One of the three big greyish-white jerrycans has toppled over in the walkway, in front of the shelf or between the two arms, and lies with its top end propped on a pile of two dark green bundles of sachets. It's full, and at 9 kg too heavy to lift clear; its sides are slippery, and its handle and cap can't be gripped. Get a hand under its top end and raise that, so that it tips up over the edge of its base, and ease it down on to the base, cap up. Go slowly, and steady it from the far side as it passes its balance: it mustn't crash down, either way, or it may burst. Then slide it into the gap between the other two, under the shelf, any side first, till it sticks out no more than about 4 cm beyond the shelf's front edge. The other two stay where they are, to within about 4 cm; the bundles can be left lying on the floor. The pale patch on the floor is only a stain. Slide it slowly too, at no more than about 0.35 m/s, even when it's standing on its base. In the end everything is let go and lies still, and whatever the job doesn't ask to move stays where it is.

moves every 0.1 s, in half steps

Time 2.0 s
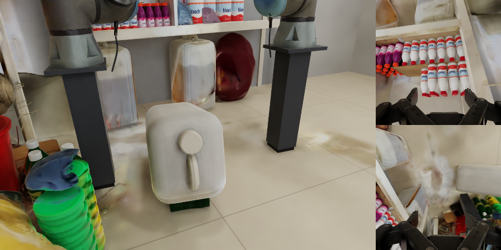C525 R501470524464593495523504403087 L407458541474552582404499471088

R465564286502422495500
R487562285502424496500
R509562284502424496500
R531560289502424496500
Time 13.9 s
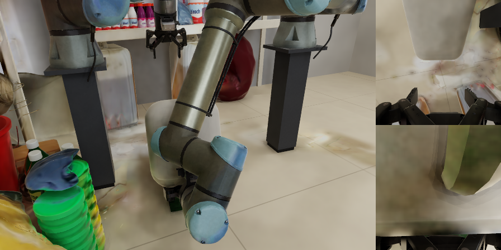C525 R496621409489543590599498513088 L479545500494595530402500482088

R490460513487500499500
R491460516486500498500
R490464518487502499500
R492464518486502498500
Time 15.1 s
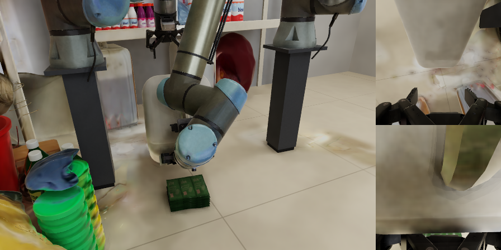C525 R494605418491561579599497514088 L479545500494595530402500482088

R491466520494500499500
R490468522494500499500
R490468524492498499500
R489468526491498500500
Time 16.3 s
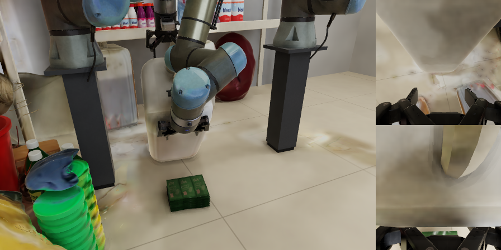C525 R492591430490571570599498516088 L479545500494595530402500482088

R492472529493498501500
R492472527493498501500
R492472527493500501500
R492474527492500499500
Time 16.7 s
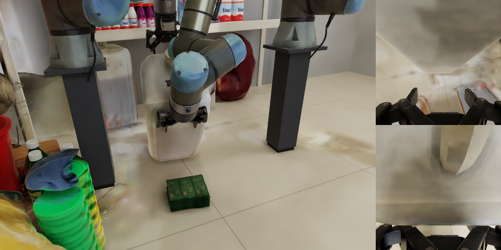C525 R491587434489574566599499517088 L479545500494595530402500482088

R492474527491500500500
R492476527491498500500
R492476529493500501500
R492478527494500499500
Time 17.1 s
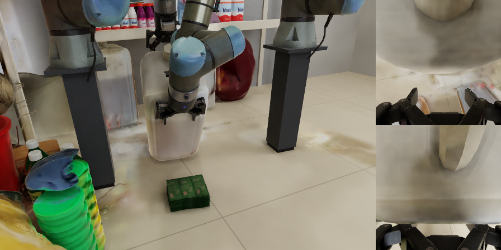C525 R490583439489577562598500518088 L479545500494595530402500482088

R493480525494500499500
R496482520
R494484519
R495490511
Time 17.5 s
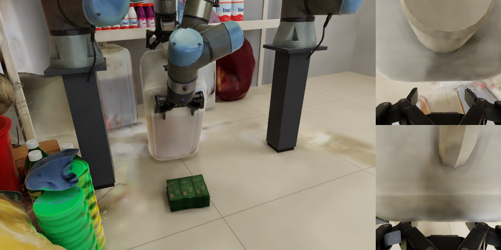C525 R489580443489579561598500518088 L479545500494595530402500482088

R497496507
hold
hold
R500500500
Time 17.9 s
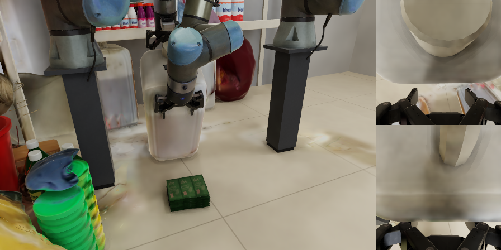C525 R489580443489579561598500518088 L479545500494595530402500482088

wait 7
R498498504 L498502504
R499496508496500498500 L499502508498500499500
R499496506 L499502508
R499494506 L499502508
R498494504497500501500 L499502508498500499500
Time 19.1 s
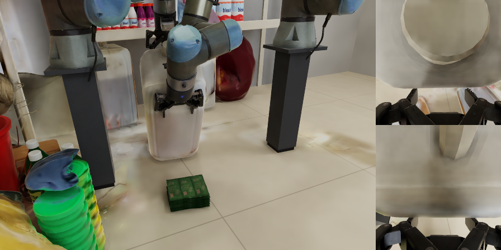C525 R489580445490580559598500518088 L479546502495596529402500482088

R497494507 L500502511496500498500
R498496505496500500500 L499502508
R498496505 L499502508
R498496504 L499502506497502501500
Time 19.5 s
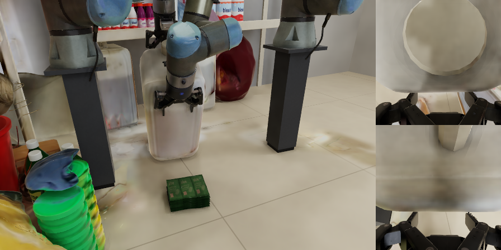C525 R489579446489581558598500518088 L478546503495596528402500482088

R498496504496500498500 L499502506
R498496504 L499502506
R498496504 L498502504498500499500
R498496504 L500502504
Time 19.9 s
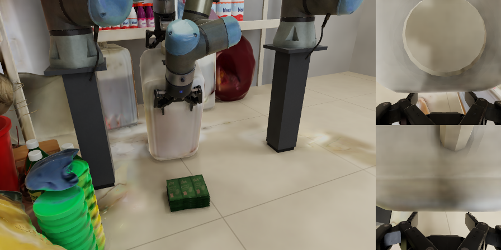C525 R488579447490582557598500518088 L478546504495596527401500483088

L501502503
R499496502497500501500 L501502503
R499498502 L498504504496500500500
R499498502 L498504504
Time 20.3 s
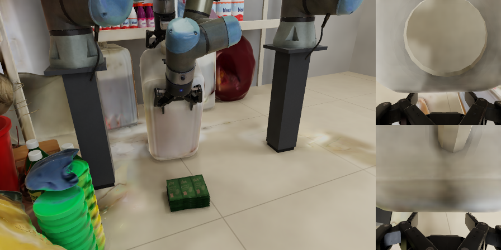C525 R488578447490582556598500518088 L478546505495597526402500483088

R499498502 L498504504
R498496504498500499500 L500502504
R498496504 L500502504
R498498504 L500502504
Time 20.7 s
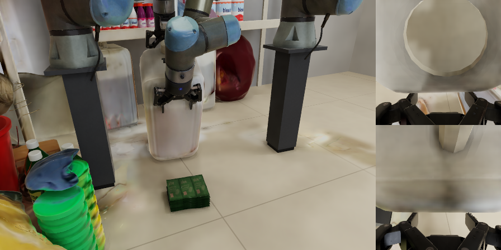C525 R488578448490583555598500517088 L478546506495597525402500483088

hold
hold
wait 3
L499504508495500498500
L496508518490500498500
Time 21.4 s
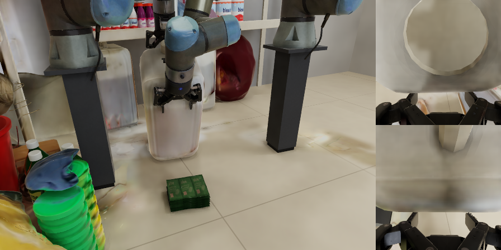C525 R488578448490583555598500517088 L478547507496597523402500483088

L494510528488500497500
L493510530490500498500
L492510527492500499500
L492510527492500499500
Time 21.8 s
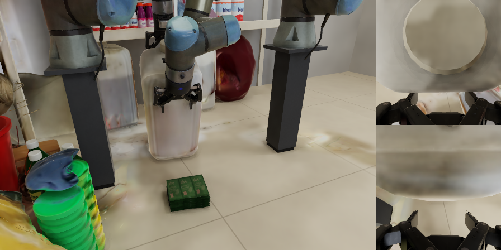C525 R488578448490583555598500517088 L477548513497598518402501483088

L493510525489500500500
L495512526490500498500
L496512524491500500500
L495514526492500499500
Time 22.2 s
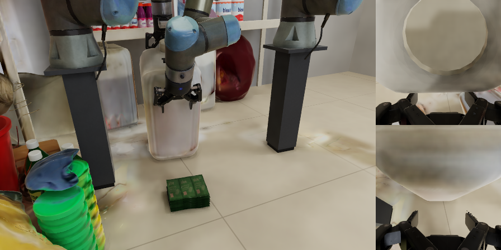C525 R488578448490583555598500517088 L476550518498599512402500483088

L495512522490500498500
L494514524490500498500
L494514524489500500500
L494514524491500500500
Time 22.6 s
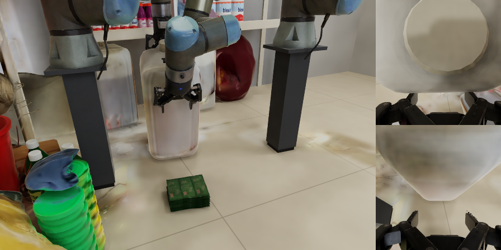C525 R488578448490583555598500517088 L475552523499600507402500483088

L495514522490500498500
L495516522490500498500
L495516522490500498500
L496516520490500498500
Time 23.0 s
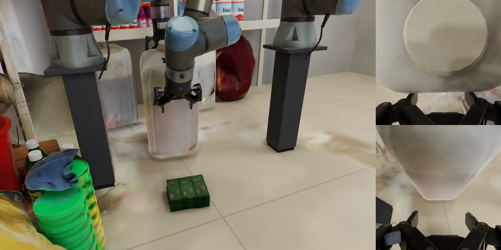C525 R488578448490583555598500517088 L474554528500600502402501483088

L494518519490500498500
L494518519489500500500
L494518519489500500500
L495518517489500500500
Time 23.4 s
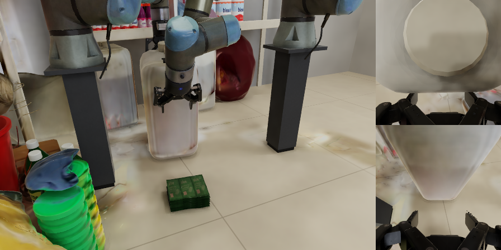C525 R488578448490583555598500517088 L473557533501600497402500482088

L495518517490500498500
L495520517490500498500
L495520517490500498500
L495520515489500500500
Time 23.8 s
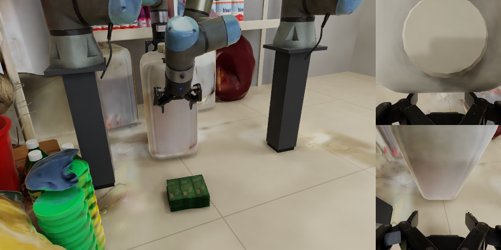C525 R488578448490583555598500517088 L472560538502600492402501482088

L497518512489500500500
L496516509489500500500
L497516507492500499500
L498516505492500499500
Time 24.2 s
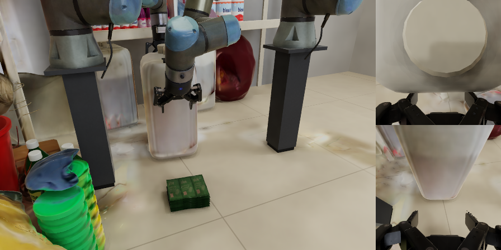C525 R488578448490583555598500517088 L472562541503599488402501482088

L498516505492500499500
L497512507494500499500
L497510512496500500500
L496506514
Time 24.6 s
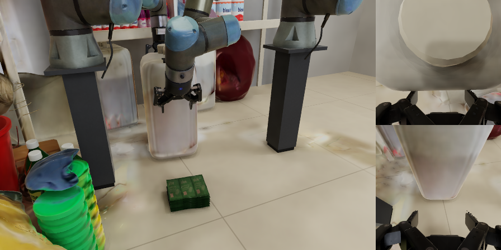C525 R488578448490583555598500517088 L471564542503599484402500482088

L496504514
L494478513
L493456512
L482414507
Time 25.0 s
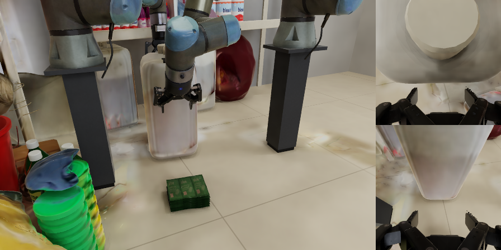C525 R488578448490583555598500517088 L470560544503598483402500482088

L470392504
L449380491
L436388481
L421396466
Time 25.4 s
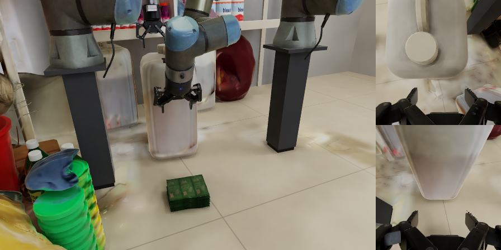C525 R488578448490583555598500517088 L462540542503599483402500482088

L415402459
L411410450
L411414448
L410416446
